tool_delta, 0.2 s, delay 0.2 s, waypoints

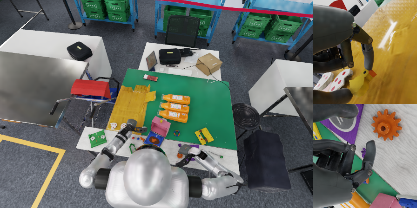R 250 1288 339, -2 100 1, -83 -2 56, 36, tips 16 99 123, 8 134 140, -4 97 79, -24 102 82, -45 98 76. L -181 1310 596, -18 96 20, -49 9 -87, 33, tips 0 -101 121, -5 -134 143, -11 -95 78, -31 -98 78, -52 -94 71. Camera 1341, 2 84 54, 100 -3 0

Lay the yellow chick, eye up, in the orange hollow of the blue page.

R500499500501500500503t500501499i500499500 L578500427511503538467t500501501
